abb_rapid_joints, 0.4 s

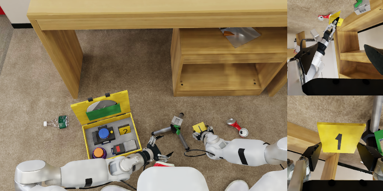R joints 21 40 -103 100 -87 0 -36, 507 -248 197, 63 8 -78, -34 92 -19, 66. L joints 7 -35 70 -121 132 -8 19, 374 -54 338, 51 -75 -42, 85 50 16, 88. Camera -8 50 1581, 47 1 -88, 0 -100 -1
T_ROB_R: MoveAbsJ [21.3,39.7,-103.1,100.1,-87.1,0.2,-36.0], vmax, fine, tool0;
T_ROB_R: g_MoveTo 65.6;
T_ROB_L: MoveAbsJ [7.3,-35.2,69.9,-121.1,131.8,-7.9,19.3], vmax, fine, tool0;
T_ROB_L: g_MoveTo 88.1;

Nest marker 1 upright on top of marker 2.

T_ROB_R: MoveAbsJ [14.3,39.9,-86.8,109.0,-63.3,-11.0,-53.5], vmax, fine, tool0;
T_ROB_R: g_MoveTo 44.0;
T_ROB_L: g_MoveTo 88.0;
